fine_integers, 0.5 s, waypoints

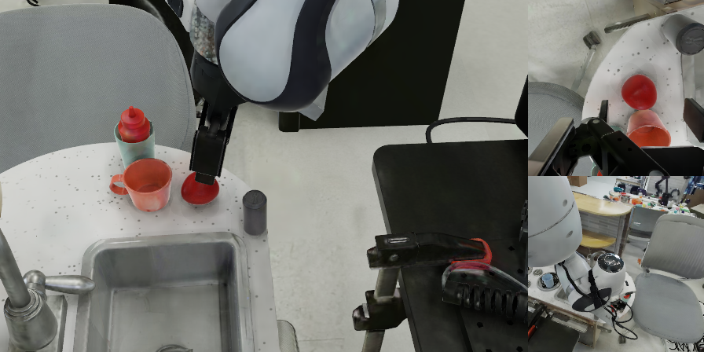R 515 -334 75, 18 -5 -98, 20 98 -1, 71. Camera 481 287 700, -3 -68 -73, -100 4 0
51517,-33363,7547,2948,29428,-408,7078

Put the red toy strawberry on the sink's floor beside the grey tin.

52966,-33580,1985,3191,29451,-258,7047
